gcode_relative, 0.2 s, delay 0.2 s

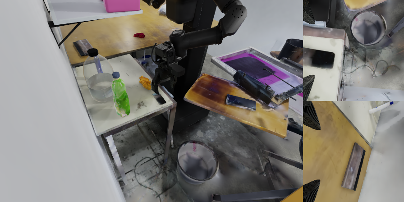R 267 -549 240, 71 40 -58, 48 -88 -2, 95. L 335 423 46, -1 12 -99, 100 9 0, 95. Camera 719 947 645, -34 -61 -71, -87 49 0

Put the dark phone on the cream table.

T2 G91 G1 X-38.3 Y32.4 Z-1.3 A0.1 B1.8 C7.6 S94.5
